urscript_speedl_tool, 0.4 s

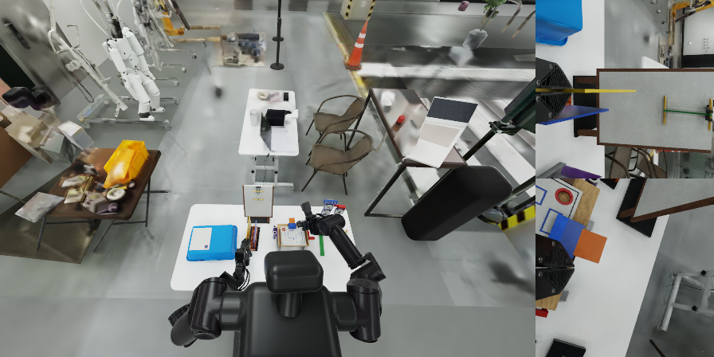R 221 1231 611, -21 86 46, 93 3 37, 0. L -108 1272 512, 9 34 94, 100 -3 -9, 4. Camera 1420, 1 79 62, 100 -2 0

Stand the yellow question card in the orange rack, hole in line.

speedl(in_tool([0.002, 0.004, 0.004, -0.03, -0.03, -0.02]), a=5) # right
rq_move(255) # right
speedl(in_tool([-0.028, 0.023, 0.013, 0.03, -0.01, 0.04]), a=5) # left
rq_move(255) # left
